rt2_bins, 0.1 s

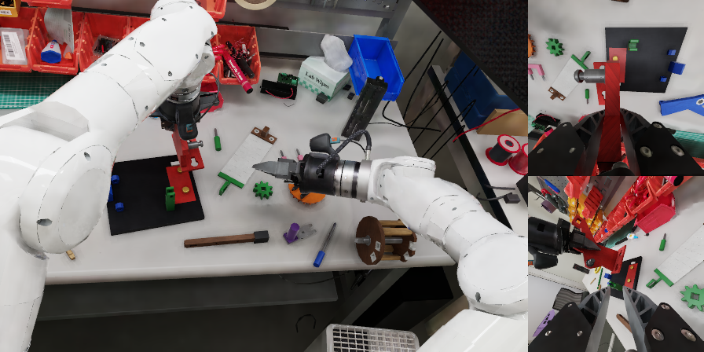R 529 -134 151, 28 90 -34, 44 -44 -78, 18. L 603 40 175, 29 3 -96, -32 94 -7, 12. Camera -15 -8 858, 60 -15 -79, 0 -98 18

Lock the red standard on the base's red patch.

0 128 128 128 128 128 128 199 127 128 122 129 130 128 255
